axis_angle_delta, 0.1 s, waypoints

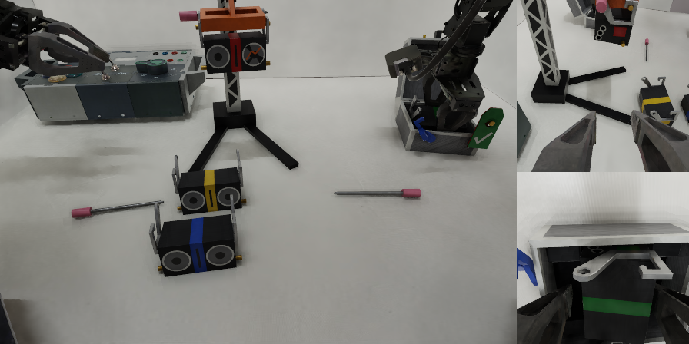R 408 -320 34, 11 -3 -99, 98 -15 11, 66. L 332 233 177, 15 -92 -36, -99 -16 0, 29. Camera -108 0 315, 79 2 -61, 1 -100 -2

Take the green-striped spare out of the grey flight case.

right position: 0.3 -0.2 -0.1; rotation: -0.13 -0.75 -0.64 0.9; gripper: 5.8
left position: 0.0 0.0 0.0; rotation: -0.30 -0.58 -0.76 0.6; gripper: 3.0
